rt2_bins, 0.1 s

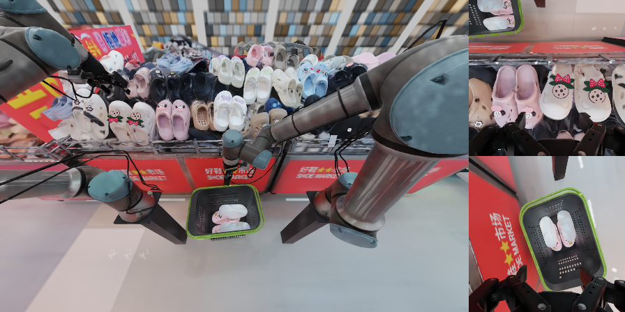R 149 24 783, 10 6 -99, -97 25 -8, 88. L 375 538 1148, 46 1 -89, 0 100 1, 88. Camera -263 0 1399, 68 0 -73, 0 -100 0

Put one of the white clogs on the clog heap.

0 125 133 106 126 130 137 0 128 128 128 128 128 128 0
